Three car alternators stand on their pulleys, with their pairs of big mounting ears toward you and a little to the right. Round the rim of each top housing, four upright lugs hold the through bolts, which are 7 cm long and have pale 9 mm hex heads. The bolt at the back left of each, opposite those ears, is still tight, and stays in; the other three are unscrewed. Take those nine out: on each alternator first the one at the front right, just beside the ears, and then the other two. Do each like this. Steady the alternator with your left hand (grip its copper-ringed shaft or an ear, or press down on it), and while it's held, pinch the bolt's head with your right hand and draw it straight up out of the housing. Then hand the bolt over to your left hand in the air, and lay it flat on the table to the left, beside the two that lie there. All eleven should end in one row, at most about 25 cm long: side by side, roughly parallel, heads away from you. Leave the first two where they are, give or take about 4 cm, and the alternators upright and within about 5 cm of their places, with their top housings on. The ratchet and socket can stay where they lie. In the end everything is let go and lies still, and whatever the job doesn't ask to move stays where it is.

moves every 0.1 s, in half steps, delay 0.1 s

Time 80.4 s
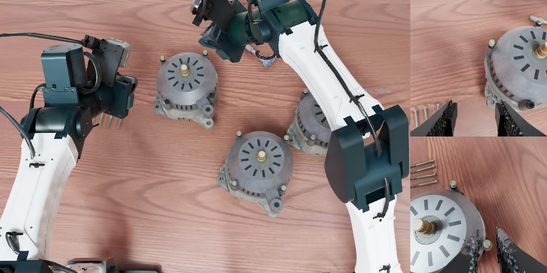C569 R490684373428564528537501593015 L456681351529569566592499461029

R500522500 L581486488523518487500
R500520500 L566494498519514489500
R500518500 L552504503512510491500
R500512500 L542508504508508494500
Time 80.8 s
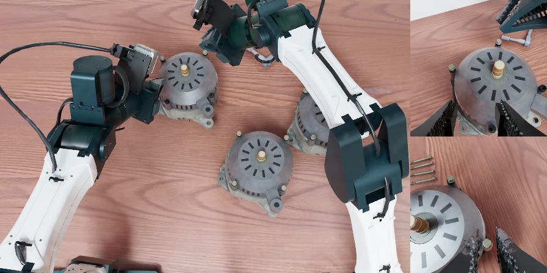C569 R490687373429564528537501593015 L469680351540557572587500451029

R500512500 L532512506506506496500
R500512500 L522512503
R500508500 L514510505502502498500
R500508500 L510506507
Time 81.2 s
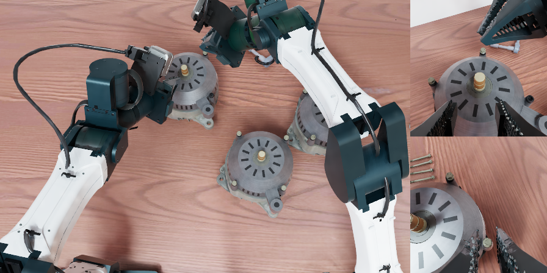C569 R490689373429564528537501593015 L475682352545554572585499447029

R500508500 L509508510
R500508500 L508508508502500500500
R500506502 L507506510
R500506500 L504506508
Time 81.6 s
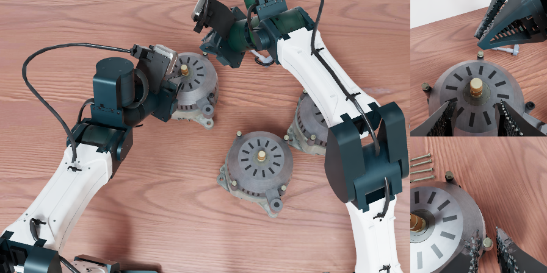C569 R490689373429564528537501593015 L477683354545553572585499447029

R500506500 L502504504
R500506500
R500504502 L500496500
R500504502 L500496500
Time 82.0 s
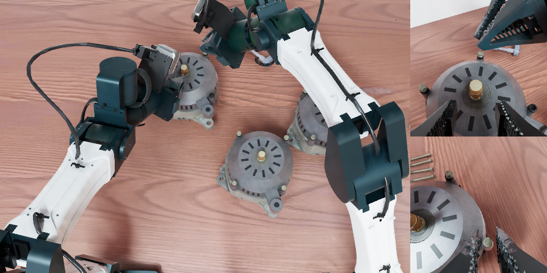C569 R490689373429564528537501593015 L478684355545553572585500447029

L500496500
L500496500
L500496500
L500496500
L500496500
L500496500
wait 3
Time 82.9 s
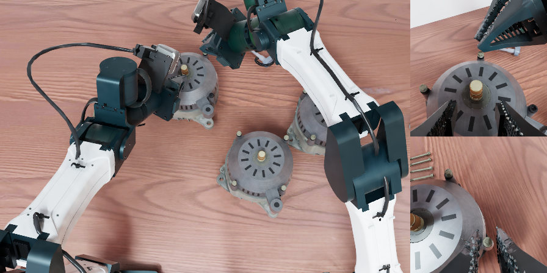C569 R490690373429564528537501593015 L478684355545553572585500447029

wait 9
R498500500 L504504506502502498500
R498502500 L509512514
R498508500 L511524517
R498512500 L511540517492500500500
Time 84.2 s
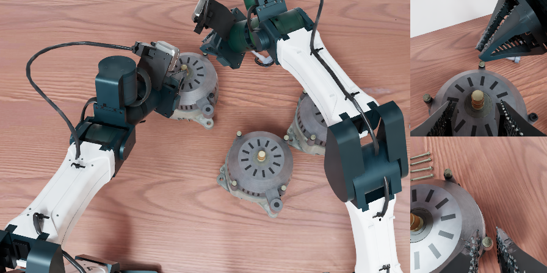C569 R490690374429564528537501593015 L478682356546549574585501447029

R500516498 L511538515492500502500
R500522496 L509528516
R502526494 L509520518
R502530492494500496500 L507518520
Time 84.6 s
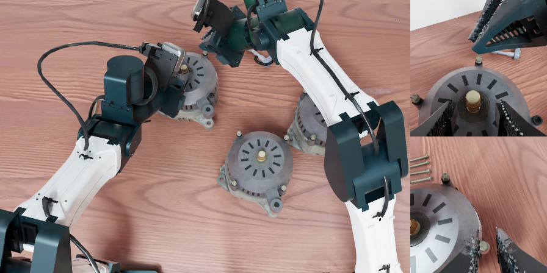C569 R489689375428563529537499593015 L480686357546551573584500446029

R501530490494500496500 L505512518
R501532490494500496500 L505510520
R501532490494500496500 L509508522
R501532490494500498500 L507506520
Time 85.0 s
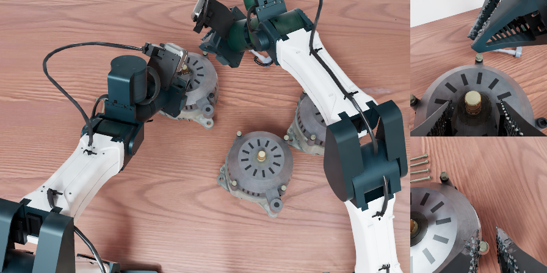C569 R489690375428563529537499593015 L480689358546552572584500446029

R501530490494500498500 L505502518
R503528490494500496500 L503494516
R501524490494500498500 L503494516
R501524490494500498500 L503494516
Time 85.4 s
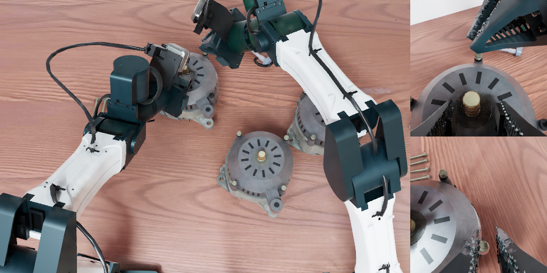C569 R489691375428563529537499593015 L481690359546552572584500446029

R501524490494500498500 L503494516
R502518492 L503498512
R500510496 L502502506
R500504498
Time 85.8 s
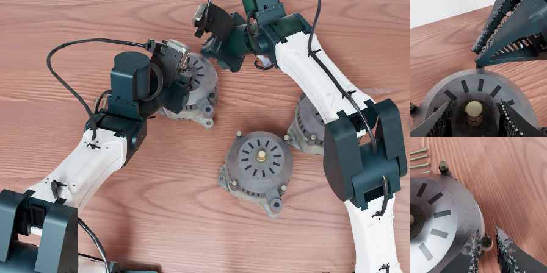C569 R490694374429564528537501593015 L481690361546552572585500447029

hold
hold
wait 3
L500500500500500500470
L500500500500500500470
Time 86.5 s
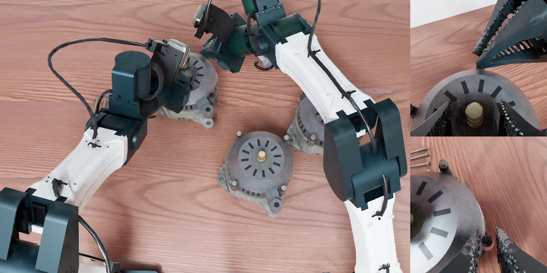C569 R490694374429564528537501593015 L481690361545552572585500447021

L500500500500500500488
L500500500500500500488
L500500500500500500488
R500500500500500500491
R500500500500500500491
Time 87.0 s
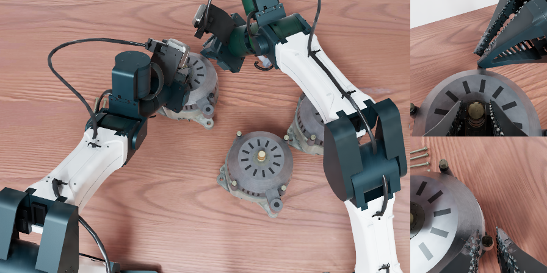C569 R490694374429564528537501593015 L481690361545552572585500447013

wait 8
R500494500
R498490500
R498480502
R498470504502500500500
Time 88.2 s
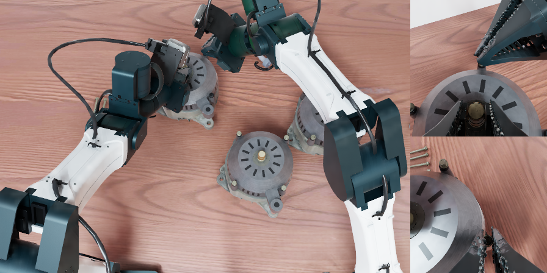C569 R490694374429564528537501593008 L481690361545552572585500447013

R498456506
R496444508506500502500
R496432508508500502500
R496426508508500504500
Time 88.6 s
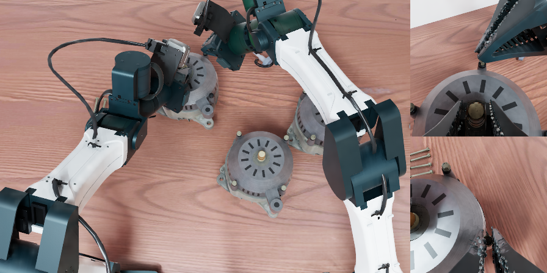C569 R490692373429565527537502593008 L481690361545552573585500447013

R494422508508500504500
R494420508508500504500
R495420510510500503500
R494426508508500504500
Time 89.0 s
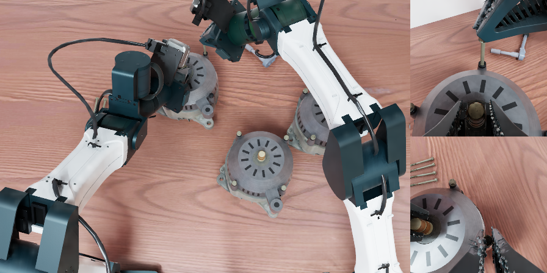C569 R490683374429565527537502593008 L481690361545552573585500447013

R496432508508500502500
R496430508508500502500
R498448504506500502500
R500468498502500500500
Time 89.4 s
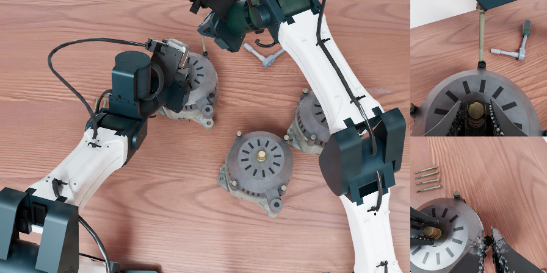C569 R489676374429565527537502593008 L481690361545552573585500447013

R488472495494504508500 L496488494502498500514
R470460496491508519500 L493478488504496500512
R455452488484510531500 L479460475516494497509
R447454479476508537500 L466444462526490495500
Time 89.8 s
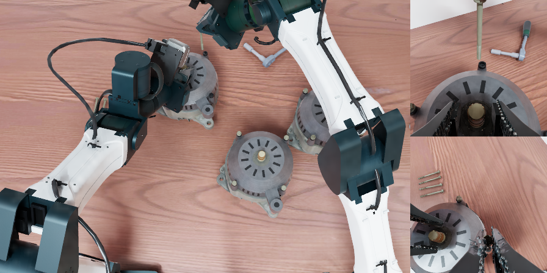C569 R488673375427562528539506592008 L481688361545551574585501448024

R456468468476504529500 L466464462520492495500
R460464460473502527500 L458486464518492495500
R464452460478502529500 L454502466520494493500
R464444458478500529500 L448506465520494493500
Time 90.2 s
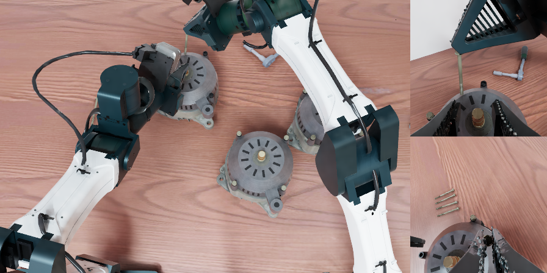C569 R482675374420555523541523588008 L478678357545534582586506450024

R465446448473496525500 L458510470516498493500
R465448446473494521500 L471516474510502491500
R469448454481494517500 L477520475506504492500
R478448463485496515500 L481522477504504492500
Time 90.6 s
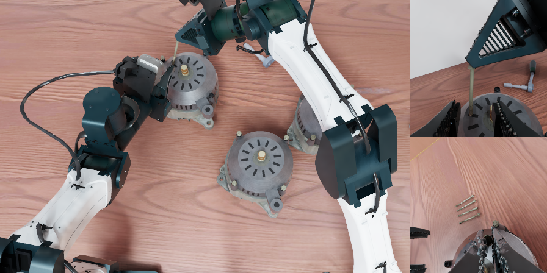C569 R478675370415550517539538584008 L473675356544521587588509453024

R482452469489496513500 L485524479500504494500
R488458469488494509500 L487530483498504494500
R490464468486490503500 L489534485496504494500
R490464470486488501500 L489538485494504494500
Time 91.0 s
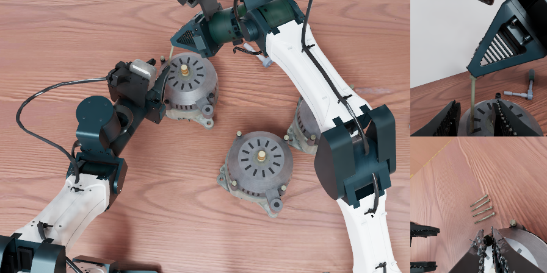C569 R476674366413548509536551578008 L472673354546512588588509453024

R485460487500490504500 L489540485492502496500
R486470493506492506500 L489536487490502497500
R488476495508494504500 L491534486490500499500
R490476495508496504500 L491530486490500499500
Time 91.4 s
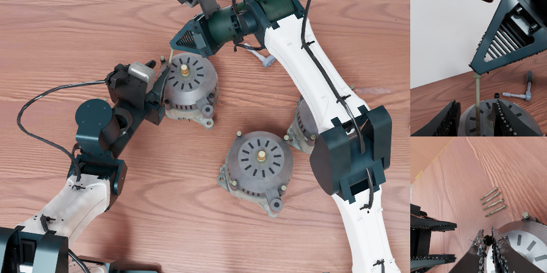C569 R476673364412548504534555576008 L471674354548511587587508452024

R490476495508496504500 L489530487492500500500
R490476493508496502500 L491522490494500500500
R492476494508496502500 L496512494
R496480496506498502500 L500504496
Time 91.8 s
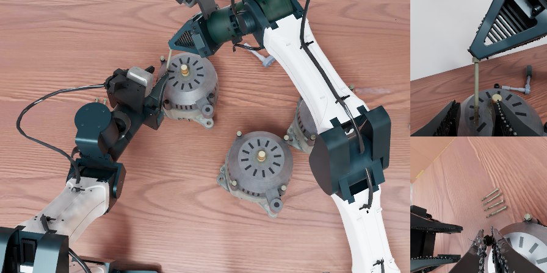C569 R475671364412548504533554577008 L470678353547514587587506451024

R500490500
hold
hold
hold
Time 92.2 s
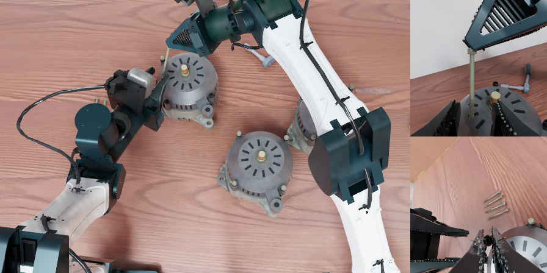C569 R475670363412547504532553578008 L470678353548514587587506451024

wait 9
L501502512
L505504524
L510506536
L514498545
L516482543506500498500
L516480539508500498500
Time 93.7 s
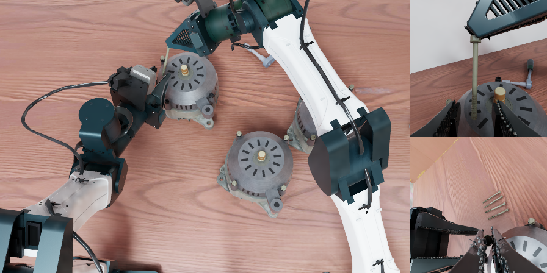C569 R475670363412547504532553578008 L471682356548517586587505451024

L514480529506500498500
L513484523
L513482519
L513486517
